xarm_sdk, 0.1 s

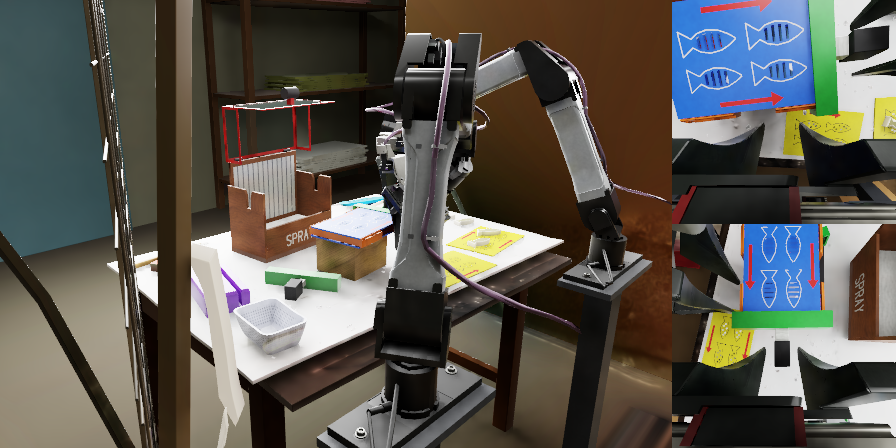R 360 -105 98, -10 78 -62, 99 12 -1, 51. L 262 -15 75, 66 1 -75, 1 -100 0, 55. Camera -345 777 427, 68 -67 -31, -71 -71 -1
right.set_servo_cartesian([360.4, -105.5, 98.0, -179.5, -51.6, 96.6])
right.set_gripper_position(495)
left.set_servo_cartesian([262.4, -15.4, 75.2, 179.8, -41.6, 0.9])
left.set_gripper_position(536)

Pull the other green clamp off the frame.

right.set_servo_cartesian([360.3, -105.5, 98.1, -179.5, -51.6, 96.6])
right.set_gripper_position(446)
left.set_servo_cartesian([262.4, -15.3, 74.9, 179.9, -41.6, 0.9])
left.set_gripper_position(540)
